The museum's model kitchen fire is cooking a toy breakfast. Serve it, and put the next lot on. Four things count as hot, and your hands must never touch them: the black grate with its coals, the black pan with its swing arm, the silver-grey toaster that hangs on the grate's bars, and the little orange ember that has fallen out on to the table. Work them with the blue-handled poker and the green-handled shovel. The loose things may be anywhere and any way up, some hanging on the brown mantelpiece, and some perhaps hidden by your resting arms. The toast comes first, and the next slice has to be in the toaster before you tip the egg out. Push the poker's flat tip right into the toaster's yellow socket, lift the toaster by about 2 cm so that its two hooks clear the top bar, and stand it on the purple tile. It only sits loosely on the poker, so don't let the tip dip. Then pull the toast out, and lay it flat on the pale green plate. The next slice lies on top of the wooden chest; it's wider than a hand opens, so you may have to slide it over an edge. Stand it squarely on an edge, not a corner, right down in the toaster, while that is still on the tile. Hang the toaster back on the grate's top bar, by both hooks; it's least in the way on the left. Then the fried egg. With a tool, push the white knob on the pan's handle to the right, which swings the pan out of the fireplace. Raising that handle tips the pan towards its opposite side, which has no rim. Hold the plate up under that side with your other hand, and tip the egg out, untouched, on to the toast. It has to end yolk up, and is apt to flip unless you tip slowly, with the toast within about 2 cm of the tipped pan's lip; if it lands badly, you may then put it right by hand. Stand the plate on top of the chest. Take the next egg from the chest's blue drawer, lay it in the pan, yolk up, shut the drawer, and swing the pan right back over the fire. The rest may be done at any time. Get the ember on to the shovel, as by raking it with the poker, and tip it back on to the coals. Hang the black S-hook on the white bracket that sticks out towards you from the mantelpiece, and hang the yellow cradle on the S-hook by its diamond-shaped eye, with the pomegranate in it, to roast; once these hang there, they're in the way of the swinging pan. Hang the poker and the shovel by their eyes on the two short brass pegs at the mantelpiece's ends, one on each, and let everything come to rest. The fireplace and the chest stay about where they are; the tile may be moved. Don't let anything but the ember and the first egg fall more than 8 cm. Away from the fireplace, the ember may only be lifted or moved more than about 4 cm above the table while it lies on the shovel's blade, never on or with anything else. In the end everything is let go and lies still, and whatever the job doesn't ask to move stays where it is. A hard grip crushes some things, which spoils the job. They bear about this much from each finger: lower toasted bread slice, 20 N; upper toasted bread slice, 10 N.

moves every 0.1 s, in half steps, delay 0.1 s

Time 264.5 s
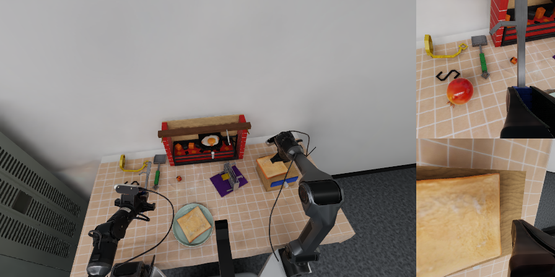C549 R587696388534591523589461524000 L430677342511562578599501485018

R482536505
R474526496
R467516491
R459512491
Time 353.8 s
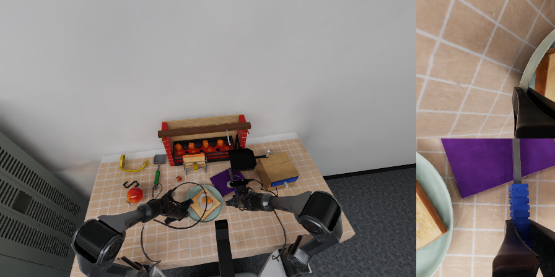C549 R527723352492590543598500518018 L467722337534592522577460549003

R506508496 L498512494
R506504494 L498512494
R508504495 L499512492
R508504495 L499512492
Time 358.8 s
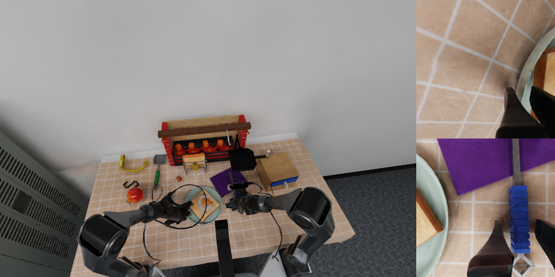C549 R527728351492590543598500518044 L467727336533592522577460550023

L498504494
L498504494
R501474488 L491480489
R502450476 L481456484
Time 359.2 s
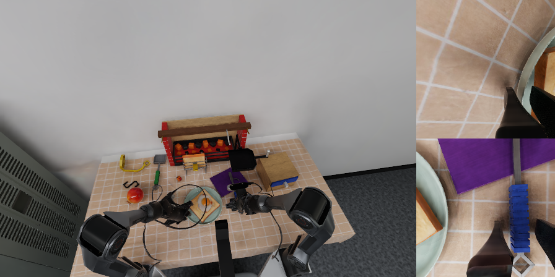C549 R527728351492590543598500518044 L467726336533592523577460550023

R507430464500500498500 L472434478
R509424459500498496500 L466424473496502504500
R500432454499474488500 L442418492513512513500
R486442451497452482500 L423412512531522520500
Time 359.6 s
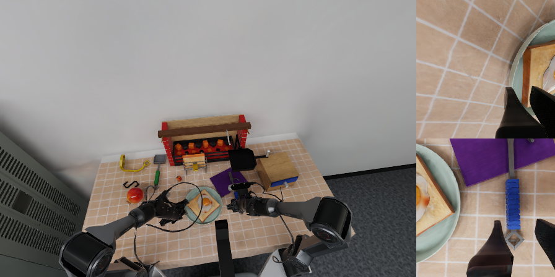C549 R527717345491590543598500520044 L462716334533591524576459550023

R473466460500430476500 L411424535548536530500
R466484469502422474500 L412436551557546539500
R464498479506418474500 L414444553559552547500
R459502485510416475500 L412446553560552553500
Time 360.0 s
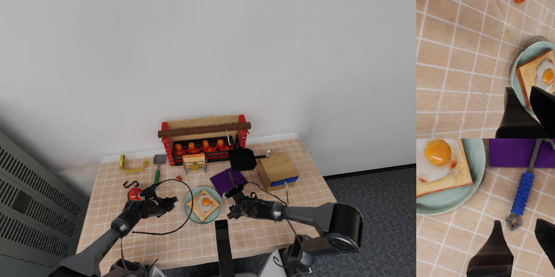C549 R524712339488591539584489554044 L449704340526588541589462526023

R457506489510414475500 L412450545554546556500
R453510488512414475500 L417452538548542558500
R453510486512414477500 L434458527538532549500
R453510486514414477500 L446466518529526542500
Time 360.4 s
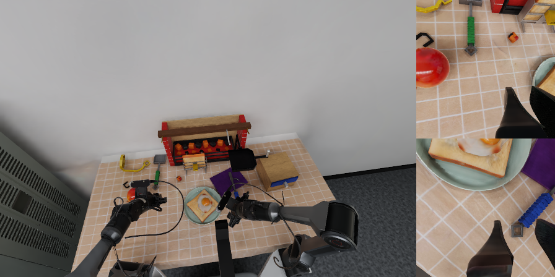C549 R519713336483592536547476585044 L436696348515579560599486494023

R453510486514414477500 L469480510518516525500
R453512484516414479500 L484490505509508513500
R453512482516414479500 L494494502504502504500
R453512482518414479500 L498496502
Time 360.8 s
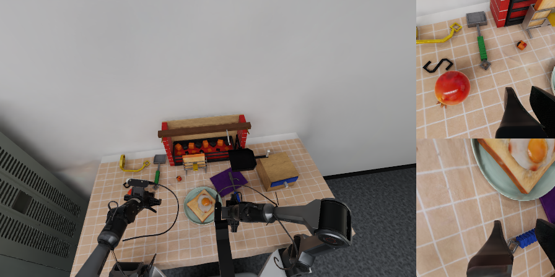C549 R513715333478592533499466594044 L431693349510574566599501484023

R455510482517416481500
R455510482517418483500
R461508485515430485500
R465508487513444489500
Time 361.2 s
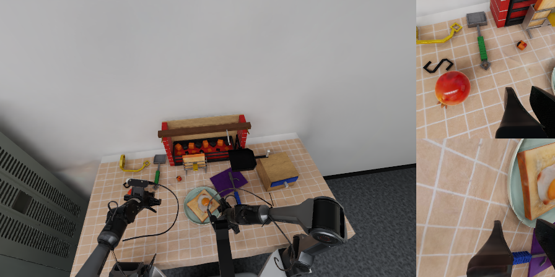C549 R508717330474592530453461579044 L431693349510574566599501484023

R477506492508466495500
R484504497504484498500
R488502499
R492502499
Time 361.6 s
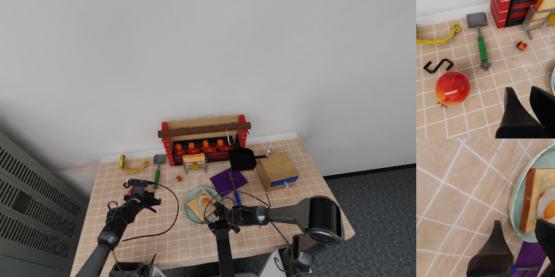C549 R505718329472592529438460567044 L431693349510574567599501484023

R492502499
R492502501
R492502501
R492502501
R492502501
R492502501
R492502501
R492502501
R494500502
R496500500
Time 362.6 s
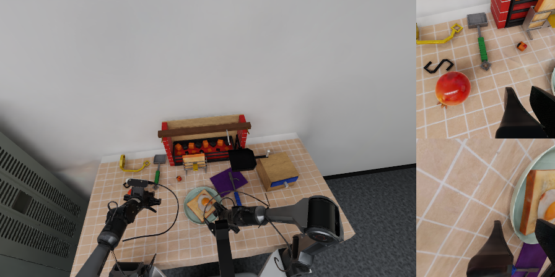C549 R505718329472592528437460567044 L431692349510574567599501484023

hold
hold
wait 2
R494512506500500500480
R491526509498500500480
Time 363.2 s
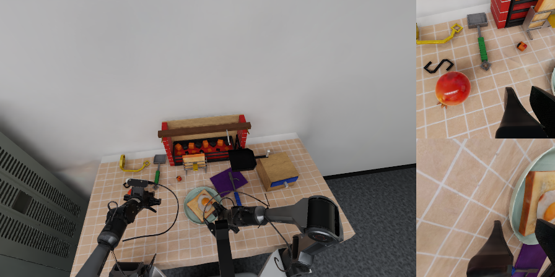C549 R504718329472592528437460567040 L431692349510574567599501484023

R491522507500500500490
R491520507
R493520510
R493522510498502500500
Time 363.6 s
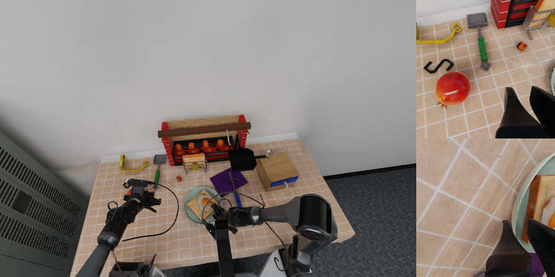C549 R503722329472592528436460566025 L431692349510574567599501484023

R495516510
R497512510
R495512508
R495514508
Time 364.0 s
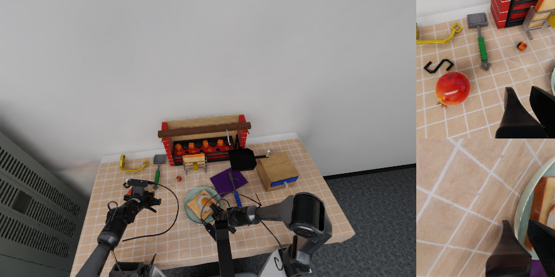C549 R502725330472592527436461566025 L431692349510574567599501484023

R495516510
R497512510
R499506508
R500502506
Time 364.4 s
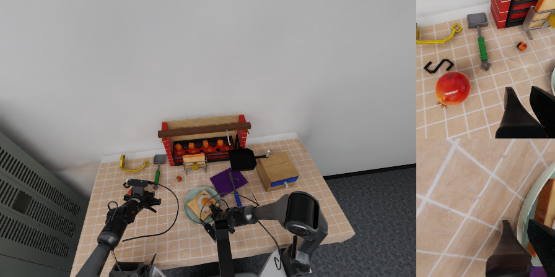C549 R501727331472592527436461566025 L431692349510574567599501484023

R502500506
R502500506
R502500504
R502500504
R502500504
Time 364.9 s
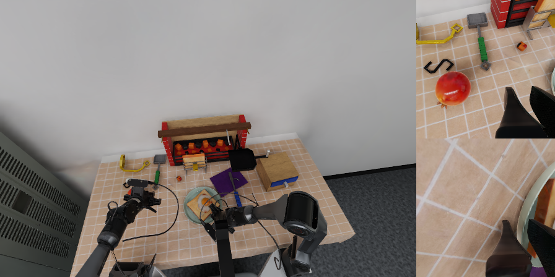C549 R501728331472592527436461567025 L431692349510574567599501484023

R502500504
R502500504
R502500504
hold
hold
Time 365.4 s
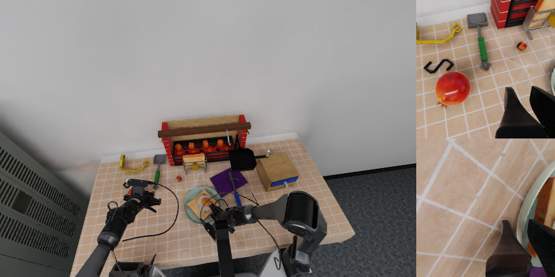C549 R501728331472592527437461567025 L431692349510574567599501484023

hold
hold
R500498500500500500476
R500498500500498500476
R500500500500498500489
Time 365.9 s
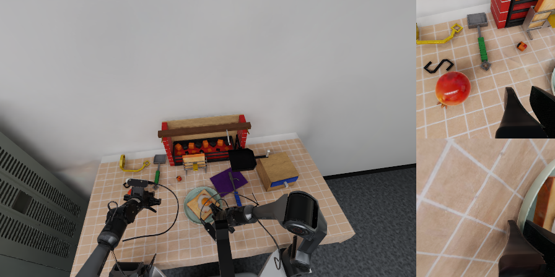C549 R501727332472592527437461567008 L431692349510574567599501484023

hold
hold
hold
hold
hold
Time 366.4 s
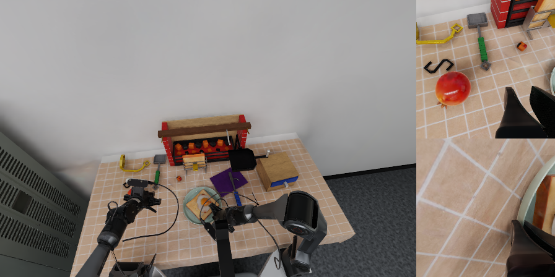C549 R500727332471592527437460566003 L431692349510574567599501484023

R502482498
R502462498
R502448498
R498438502
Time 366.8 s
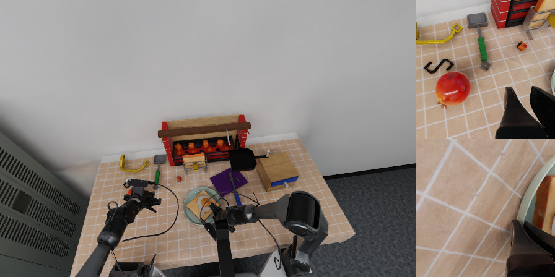C549 R501726331473593526436462566003 L431692349510574567599501484023

R494452502
R494468502
R494480502
R494482502
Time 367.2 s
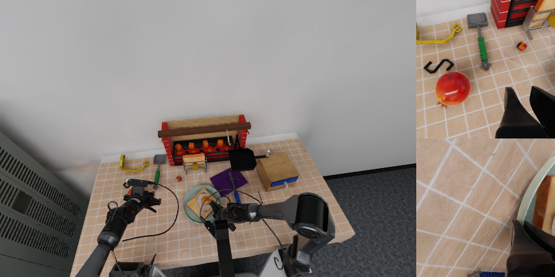C549 R502721331473593526435463567003 L431692349510574567599501484023

R494482502
R492482501
R492482501
R494482504
R494482504
R492482503
R492482501
R492482501
R494482502
R514466501502516506498
R534450501502532506498
R558436498500550504498
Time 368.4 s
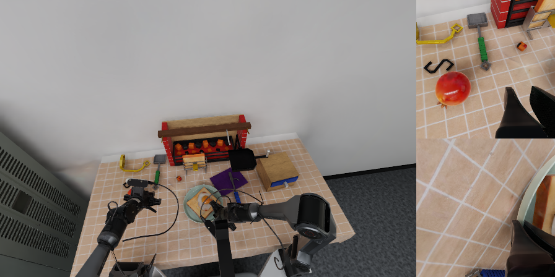C549 R503719331473592527438462569003 L431692349510574567599501484023

R574432498500556502498
R587430497500560500498
R592430497500560500498
R602436500500556500498
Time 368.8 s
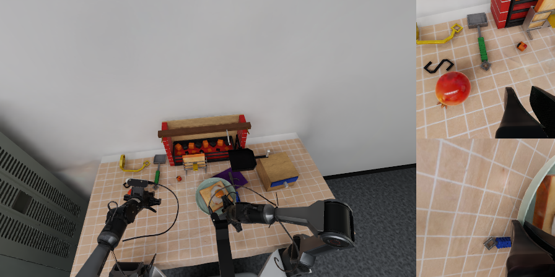C549 R513709331481592534463462584003 L431692349510574567599501484023

R610444504500550500498
R616458507500540500498
R622470509500534498498
R623480512500526498498
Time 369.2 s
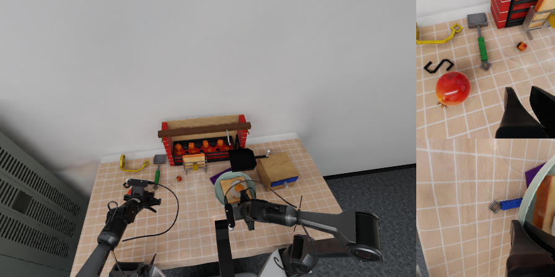C549 R529700332490592538486461591003 L431692349510574567599501484023

R621486513500518498498
R615488513500514498498
R608490510502512498498
R591490513502510498498
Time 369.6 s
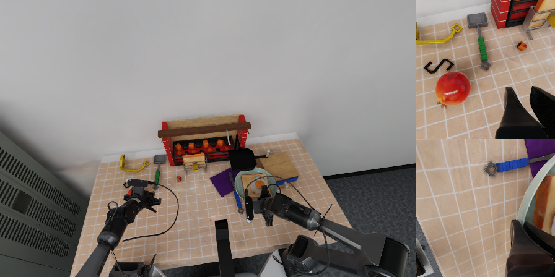C549 R548698335495592538498461592003 L431692349510574567599501484023

R579492516502508498498
R568492527502506500498
R561492535502504500498
R556490558504502502498
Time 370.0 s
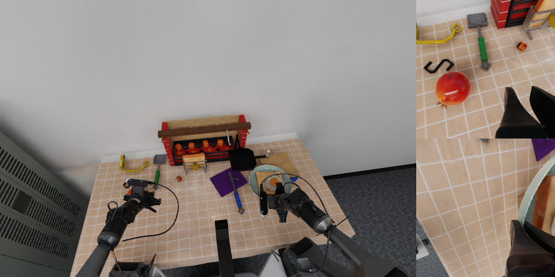C549 R562698337499593537503463593003 L431692349510574567599501484023

R552488578506502502498
R546486602508502503498
R543486614508502501498
R538486609508502501498
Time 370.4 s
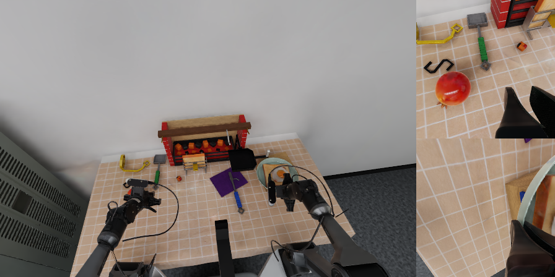C549 R571697349499593537505463593003 L431692349510574567599501484023

R534488603506502500498
R522492574506502500498
R514498549
R506498527
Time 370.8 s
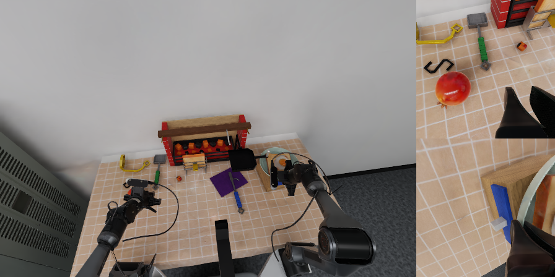C549 R577698363500593537506463593003 L431692349510574567599501484023

R503494516
R499490512
R499488512
R499488512
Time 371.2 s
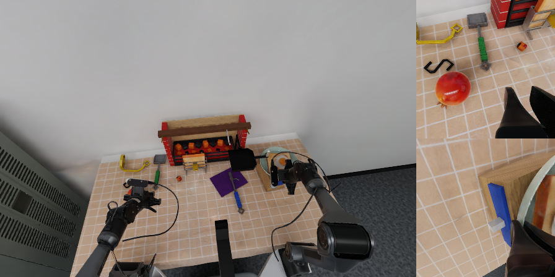C549 R577699364500593537506463593003 L431692349510574567599501484023

R499488512
R499490510
R499490510
R499492508
R499492508
R499492508
R500492506
R500494506
R500494506
R500494506
R500494506
R500494506
R500494506
R500496504
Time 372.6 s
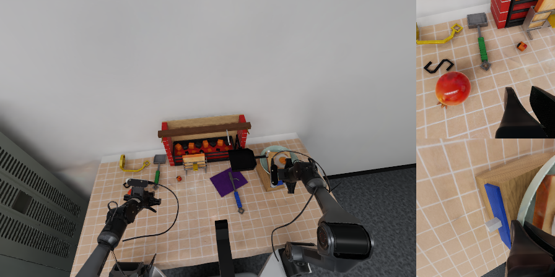C549 R577698365499592539506461592003 L431692349510574567599501484023

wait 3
R500504498
R498512498498502500498
R498512496
R498518494494502500498
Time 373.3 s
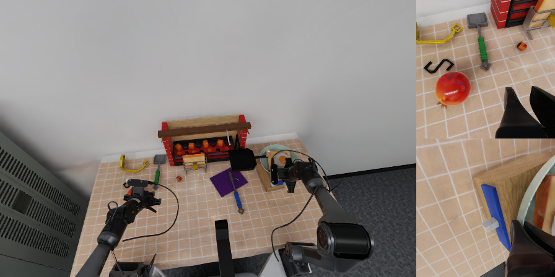C549 R577698366499592540507460591003 L431692349510574567599501484023

R499522490492500499498
R499522490492500499498
R499516490
R501512490
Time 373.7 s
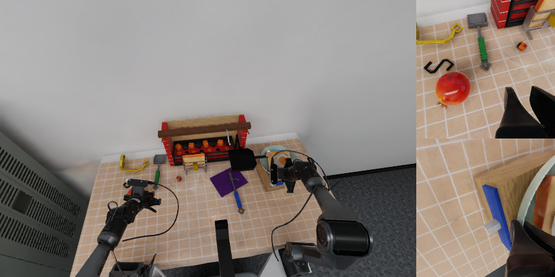C549 R577699366499592538508462592003 L431692349510574567599501484023

R501510490
R499510490
R499510490
R499510490
R499510490
R499510490
R499510490
R499510490
R499510490
R501508492
R500506496
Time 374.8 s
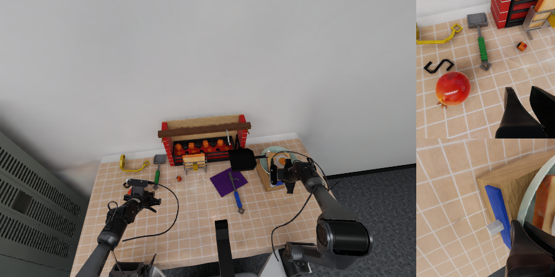C549 R577700365499593537508463592003 L431692349510574567599501484023

hold
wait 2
R500502498500500500532
R500502498500500500532
R500502498500500500523
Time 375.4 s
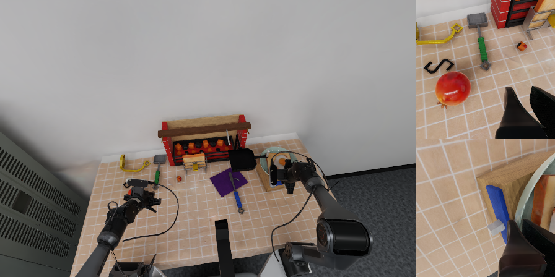C549 R577700365500593538508463592021 L431692349510574567599501484023

R500502496498500500505
R500504494
R500504494
R500504494
R499482484
R500460476
R501438466
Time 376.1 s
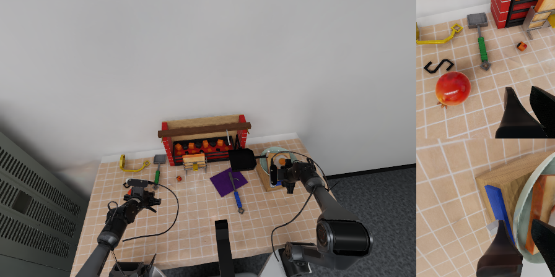C549 R577699365500592538508462592034 L431692349510574567599501484023

R501424462
R505430456499520512500
R510440453498540524500
R517470459497560534500
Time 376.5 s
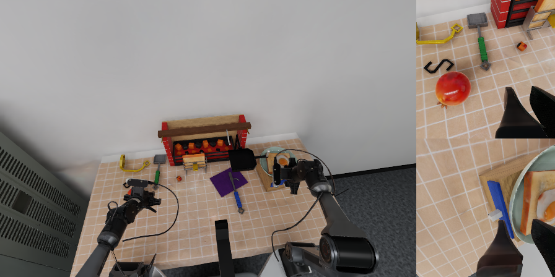C549 R577689359499593537513463592034 L431692349510574567599501484023

R514492469499570542500
R514508479501574544500
R514518481500576546500
R513520485501576544500
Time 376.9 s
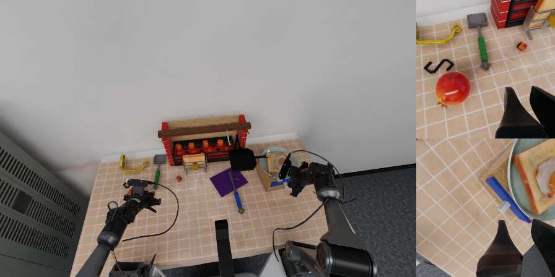C549 R580688355495593537553471580034 L431692349510574567599501484023

R515516489503576544500
R517516491505576544500
R517518493505576544500
R511536513505566539500
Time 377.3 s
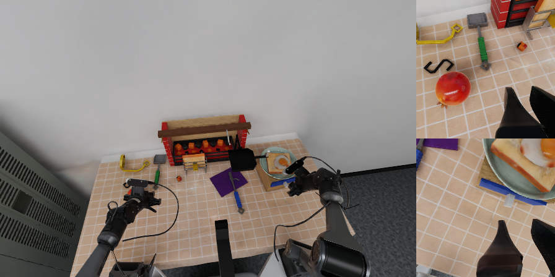C549 R583692353490591540586487550034 L431692349510574567599501484023

R504554528506556533500
R499560536504534520500
R497558534503518512500
R496536524502506506500
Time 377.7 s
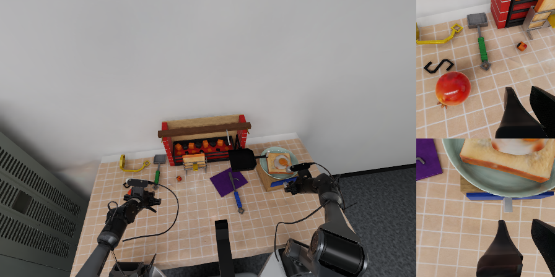C549 R584700357489588545597501523034 L431692349510574567599501484023

R495518512
R496506504
R494502500
R494502500
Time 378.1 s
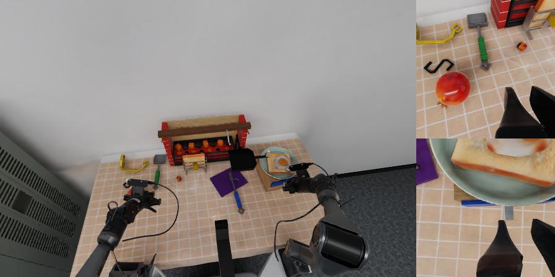C549 R584703359489588546598502521034 L431692349510574567599501484023

R494502500
R496502500
R496502500
R496502500
R496502500
R496502500
R496502500
R496502500
R496502498
R492514503
R487526507502500500500
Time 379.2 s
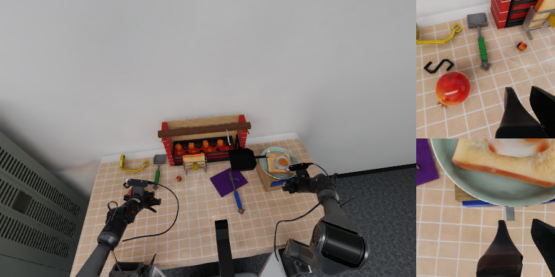C549 R584704359488588546598502521035 L431692349510574567599501484023

R491524507
R493524510
R495522512
R493522512
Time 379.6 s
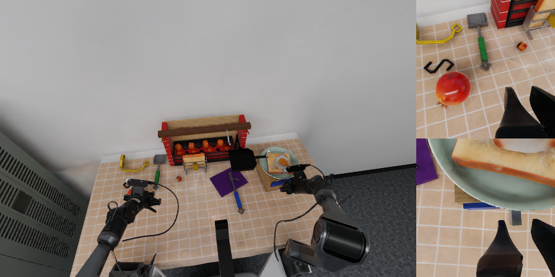C549 R583708361488588547598502521035 L431692349510574567599501484023

R495516508
R496514506
R496514506
R495516508
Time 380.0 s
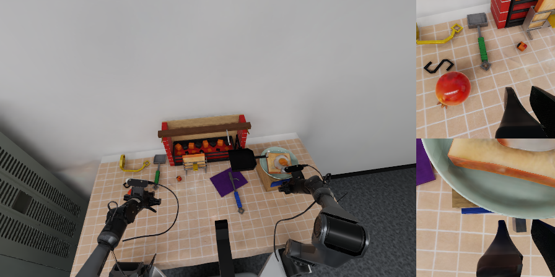C549 R582710362488588547598502521035 L431692349510574567599501484023

R497518508
R498514506
R498508504
R498504502
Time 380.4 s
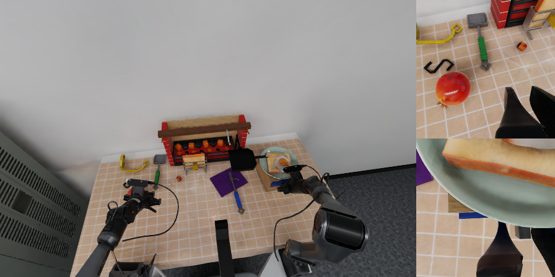C549 R582713363488587547598502521035 L431692349510574567599501484023

hold
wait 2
R498502500500500502495
R498502498500500502495
R498500498500500500491
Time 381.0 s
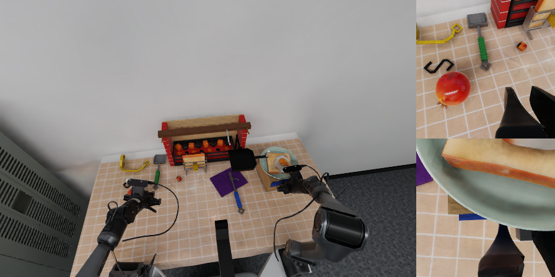C549 R582713363488587547598502521032 L431692349510574567599501484023

R498500498500500500491
R500500498500500500491
R500500500500500500491
R500500500500500500491
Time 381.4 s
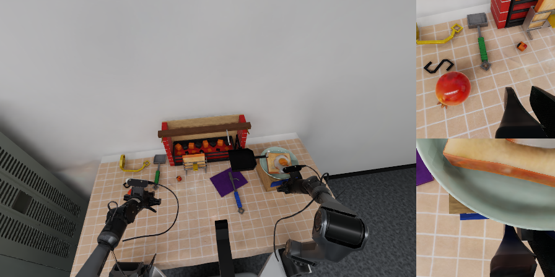C549 R582713363488587547598502521019 L431692349510574567599501484023

R500500498500500500492
R496500498498498502494
R496500498498498502495
R496500496498500502495
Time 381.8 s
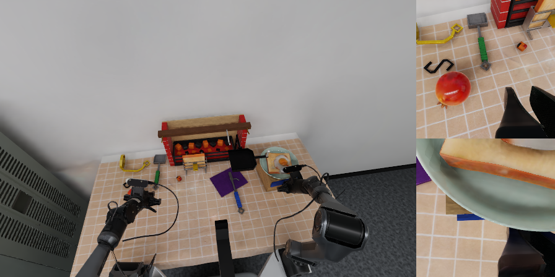C549 R582713364489587548598501521012 L431692349510574567599501484023

R496500498498500502495
R496500498498500502506
R496500498
R500500474
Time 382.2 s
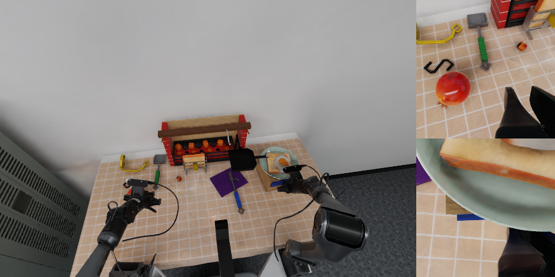C549 R582713364489587548598501521012 L431692349510574567599501484023

R506500452
R509502431
R514502425
R514502423
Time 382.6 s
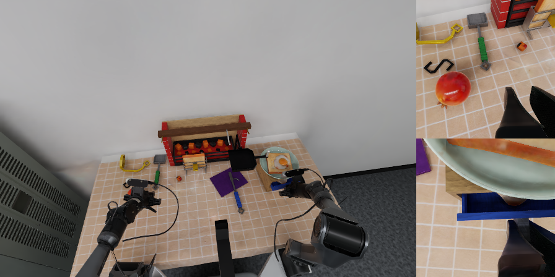C549 R584713357489587548598501521012 L431692349510574567599501484023

R514502425
R506502446
R506502452
R504502454
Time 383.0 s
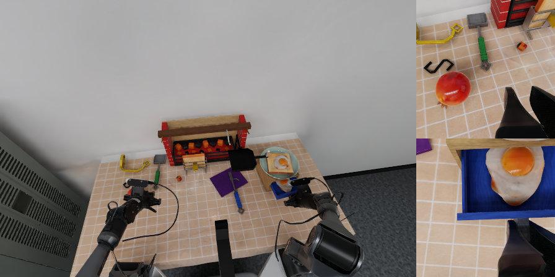C549 R586713348489587548598501522012 L431692349510574567599501484023

R506502454
R505502464
R502502470
R502502472
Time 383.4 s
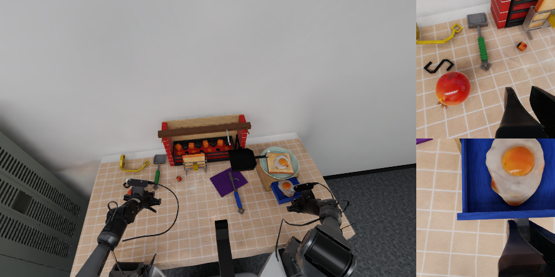C549 R587713342488587548598501522012 L431692349510574567599501484023

R502502474
R502502474
R502500474
R502502474
